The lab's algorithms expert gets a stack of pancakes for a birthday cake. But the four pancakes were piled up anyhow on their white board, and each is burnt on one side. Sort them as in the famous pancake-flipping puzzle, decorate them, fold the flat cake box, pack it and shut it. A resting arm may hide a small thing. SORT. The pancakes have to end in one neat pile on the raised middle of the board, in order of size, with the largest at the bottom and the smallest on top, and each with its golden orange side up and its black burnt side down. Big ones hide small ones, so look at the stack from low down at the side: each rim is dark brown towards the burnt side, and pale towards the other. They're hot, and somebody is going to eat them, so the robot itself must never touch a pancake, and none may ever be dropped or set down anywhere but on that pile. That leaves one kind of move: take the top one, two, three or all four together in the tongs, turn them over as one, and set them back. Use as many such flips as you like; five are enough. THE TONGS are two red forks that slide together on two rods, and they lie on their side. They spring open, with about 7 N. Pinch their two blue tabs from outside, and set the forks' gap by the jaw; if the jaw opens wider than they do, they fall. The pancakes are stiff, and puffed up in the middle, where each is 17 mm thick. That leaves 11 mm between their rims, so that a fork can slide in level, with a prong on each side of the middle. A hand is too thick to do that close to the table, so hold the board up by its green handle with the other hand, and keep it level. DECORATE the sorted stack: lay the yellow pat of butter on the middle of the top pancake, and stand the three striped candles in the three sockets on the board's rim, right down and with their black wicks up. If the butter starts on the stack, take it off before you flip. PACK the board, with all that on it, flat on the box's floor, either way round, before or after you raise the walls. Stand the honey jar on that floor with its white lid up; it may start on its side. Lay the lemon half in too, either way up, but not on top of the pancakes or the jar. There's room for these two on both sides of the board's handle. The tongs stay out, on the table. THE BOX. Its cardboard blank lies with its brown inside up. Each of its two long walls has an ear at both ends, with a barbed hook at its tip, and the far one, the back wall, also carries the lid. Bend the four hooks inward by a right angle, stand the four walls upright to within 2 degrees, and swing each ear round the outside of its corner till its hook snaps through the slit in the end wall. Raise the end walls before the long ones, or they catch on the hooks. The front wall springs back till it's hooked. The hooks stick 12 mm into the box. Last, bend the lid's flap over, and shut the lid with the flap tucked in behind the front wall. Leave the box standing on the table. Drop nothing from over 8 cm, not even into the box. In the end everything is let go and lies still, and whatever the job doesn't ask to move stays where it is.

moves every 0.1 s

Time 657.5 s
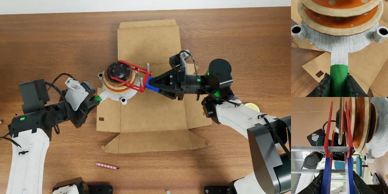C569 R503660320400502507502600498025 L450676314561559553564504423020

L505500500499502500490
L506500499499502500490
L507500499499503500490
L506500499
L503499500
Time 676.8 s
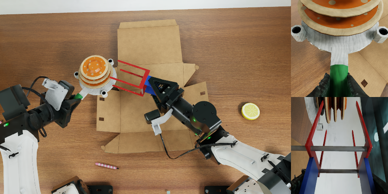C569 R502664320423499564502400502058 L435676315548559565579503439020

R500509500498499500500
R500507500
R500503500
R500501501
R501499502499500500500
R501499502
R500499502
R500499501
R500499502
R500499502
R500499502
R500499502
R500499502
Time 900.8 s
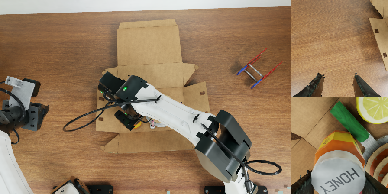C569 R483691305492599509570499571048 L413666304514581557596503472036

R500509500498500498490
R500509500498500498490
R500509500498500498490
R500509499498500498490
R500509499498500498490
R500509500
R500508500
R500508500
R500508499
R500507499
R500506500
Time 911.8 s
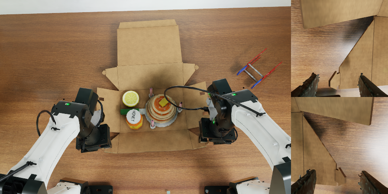C569 R544697288484598485599515494049 L455701282519597486598482509048

R499502495 L501502498
R499502497 L501502498
R499501498 L500502498
L500502498
L500502499
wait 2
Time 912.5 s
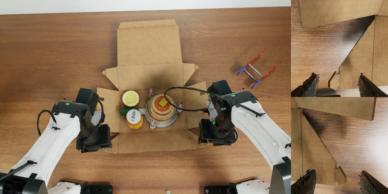C569 R544698287484597484599516493049 L455701281519597485598483509048

R499500499500500500460 L500501499499500500460
R499500500500500500460 L500501499499500500460
R499500500500500500475 L500501499500500500475
R499500500500500500492 L500500499500500500494
hold
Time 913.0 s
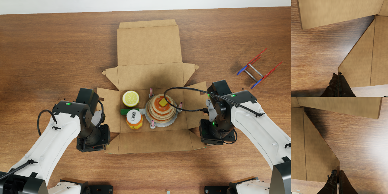C569 R543698287483597483598516494002 L455702281519597485598482509002

hold
hold
R501500500500497494499 L499500500500503506499
R500500500501494488499 L500500500499507512499
R500499503502492485499 L500499501500509516499
R499496506502491483499 L500497505501510517499
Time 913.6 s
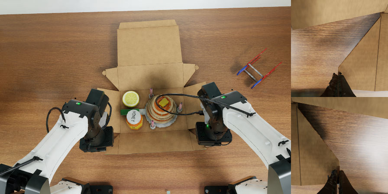C569 R542699286496598482600504501002 L455703280506598483600494502002

R499494507503491483499 L500495506501510518499
R499495508503490483499 L500495507501511518499
R499495508504490483499 L499495508502511518499
R499494508504490483499 L499495508502511518499
R500494508504489483499 L499494508502512518499
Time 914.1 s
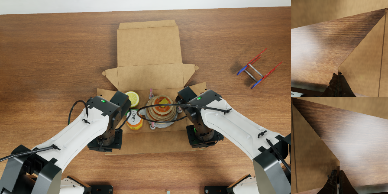C569 R540699285522596484597480515002 L457702280480596481598518488002

R500494509504489483499 L499494508502512518499
R500494510504492488499 L499495509503509513499
R500494510504495494499 L499495509503506507499
R499494509503497498499 L499494509503504503499
R499494509503498499499 L499494509503503502499
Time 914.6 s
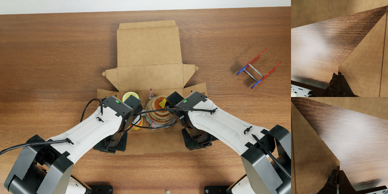C569 R539699285534593486593470521002 L457702280468593482594529482002

R500494509503498499499 L499494509503503502499
R499494509503498499499 L499494509503503502499
R499494509503498499499 L499494509503503502499
R500494509503498499499 L499494509503503502499
R500494509503498499499 L499496508502503502499
R499494509503498499499 L499497507502503502499
R499494509503498499499 L499498506502503501499
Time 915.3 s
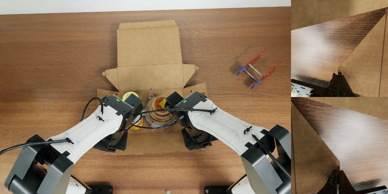C569 R539699285534593487593469521002 L457701281467593483594530481002

R499494509503498499499 L499499506502502501499
R500494509502498499499 L499499505
R500494509502498499499 L499499505502502501499
R500496508502498499499 L499499505
R500496508502498499499 L499499505
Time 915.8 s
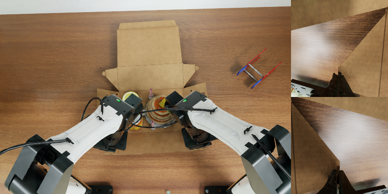C569 R539699285534593487593469521002 L457701281467593483593530481002

R500496508502498499499 L499499505
R500497507502498499499 L499499504
R500497506 L499500503
R500497506 L500500503
R501497506 L500500503
R501497506 L500500503
R501497506 L500500502
R501497506 L500500502
R501497506
R501497506
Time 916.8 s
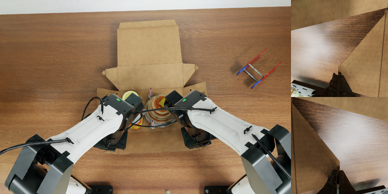C569 R539698286534593488593469521002 L457701282466593485593531480002

R501498505
R501499504
R501499503
R501499503
R501499503
R501499503
R501499503
R501499503
R501499502
R501499502
R501500502
R501500502
R501500502
R501499502
R501500502
R501500502
R501500501
hold
L499500500500500500523
R500500500500500500499 L500500500500500500523
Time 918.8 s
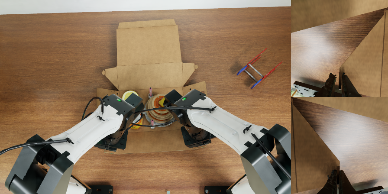C569 R539698287536593489592467523002 L457700282465593486592531477017

R500500499500500500523 L506493500500498499514
R499501498499501501523 L514486499499495498500
R491494495498503502514 L518480501500494498500
R482488492498504503500 L519479502500492498500
R478483493498505503500 L508483498500488492525
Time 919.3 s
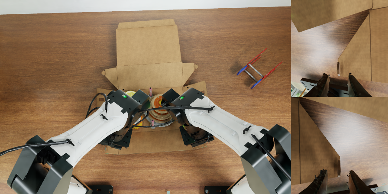C569 R537695288537592490590467527024 L461694284464593488591531472030

R478482494498506504500 L499487494500483486525
R489486493498510509525 L494488491500481481511
R499489492498513515525 L493489490499481479500
R504490490498516520511 L495495489498482478500
R506490489498516522500 L497499489497483477500
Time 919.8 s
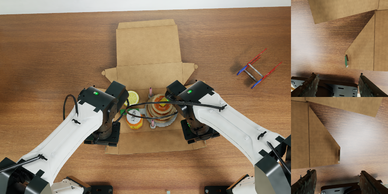C569 R538688289526596489595476518048 L456691284485598486598513488048

R503497488496514523500 L498503489497484476500
R501502488495513523500 L500505490497484476500
R500506488494513524500 L501507490497485476500
R498507488495513525500 L503508491498485476500
R496509488495512524500 L506505493498489481500
